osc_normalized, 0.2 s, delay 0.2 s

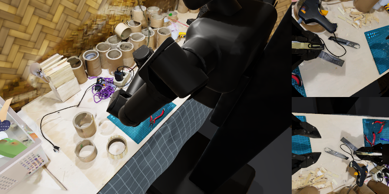R 259 -312 115, 5 41 -91, 99 -11 0, 45. L 318 -110 35, -1 -45 -89, -95 29 -14, 18. Camera -167 540 865, 41 -47 -79, -75 -66 0

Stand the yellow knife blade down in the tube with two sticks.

[0.000, 0.000, 0.000, 0.000, 0.000, 0.000, 0.15, -0.055, 0.063, 0.248, -0.038, 0.001, 0.030, 1.00]
